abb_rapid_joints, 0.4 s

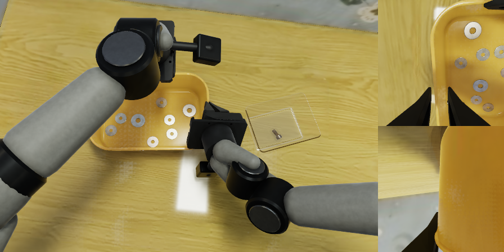R joints -65 20 -111 -90 -76 39 -48, 480 -17 65, 82 6 -57, 3 99 13, 3. L joints -45 27 -49 -91 -28 39 -75, 543 75 116, 12 -12 -98, -99 7 -13, 18. Camera 269 68 656, 28 -7 -96, -5 -100 6
T_ROB_R: MoveAbsJ [-64.8,20.2,-111.2,-90.0,-76.1,38.9,-47.7], vmax, fine, tool0;
T_ROB_R: g_MoveTo 3.1;
T_ROB_L: MoveAbsJ [-45.2,26.8,-49.5,-91.2,-28.4,39.1,-74.8], vmax, fine, tool0;
T_ROB_L: g_MoveTo 18.4;

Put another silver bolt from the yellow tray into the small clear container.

T_ROB_R: MoveAbsJ [-64.8,20.2,-111.3,-90.1,-75.9,38.7,-47.9], vmax, fine, tool0;
T_ROB_R: g_MoveTo 0.0;
T_ROB_L: MoveAbsJ [-44.0,38.8,-48.2,-102.1,-26.1,50.4,-70.7], vmax, fine, tool0;
T_ROB_L: g_MoveTo 18.6;
